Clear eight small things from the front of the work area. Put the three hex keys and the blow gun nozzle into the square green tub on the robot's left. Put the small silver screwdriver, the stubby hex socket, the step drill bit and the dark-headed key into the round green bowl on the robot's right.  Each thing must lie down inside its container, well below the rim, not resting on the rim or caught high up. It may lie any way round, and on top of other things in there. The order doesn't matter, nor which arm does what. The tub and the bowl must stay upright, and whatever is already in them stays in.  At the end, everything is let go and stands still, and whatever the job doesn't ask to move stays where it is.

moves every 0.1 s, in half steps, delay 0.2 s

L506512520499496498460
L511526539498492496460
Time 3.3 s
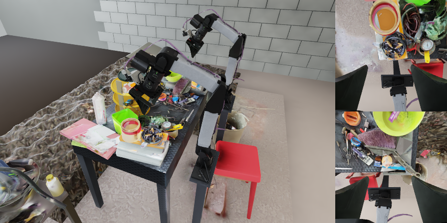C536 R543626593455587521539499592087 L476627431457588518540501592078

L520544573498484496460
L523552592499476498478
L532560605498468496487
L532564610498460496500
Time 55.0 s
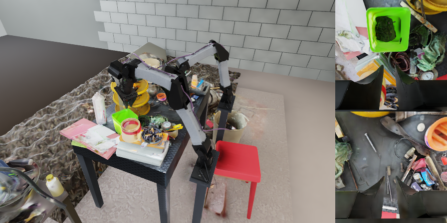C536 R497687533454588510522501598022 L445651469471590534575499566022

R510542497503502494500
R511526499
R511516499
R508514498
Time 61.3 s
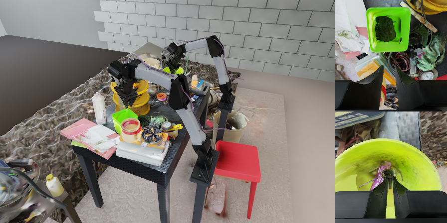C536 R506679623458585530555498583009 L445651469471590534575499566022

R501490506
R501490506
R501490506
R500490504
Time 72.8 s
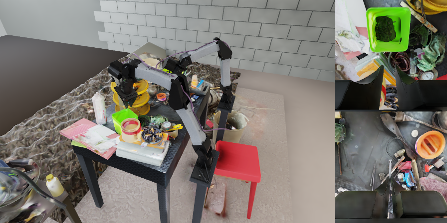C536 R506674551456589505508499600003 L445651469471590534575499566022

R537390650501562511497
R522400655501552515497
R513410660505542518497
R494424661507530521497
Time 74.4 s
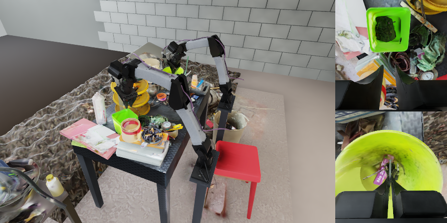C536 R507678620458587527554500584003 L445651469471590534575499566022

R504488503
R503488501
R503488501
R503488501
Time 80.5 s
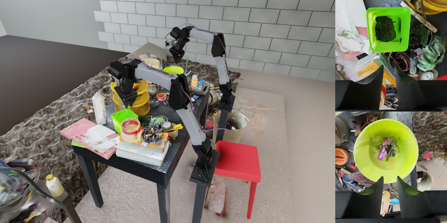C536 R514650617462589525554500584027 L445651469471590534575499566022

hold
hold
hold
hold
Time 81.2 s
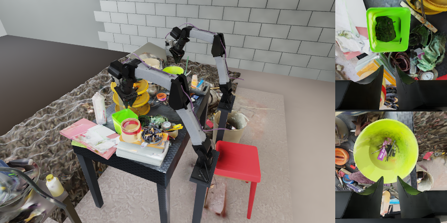C536 R514650617462589525554500584027 L445651469471590534575499566022

done
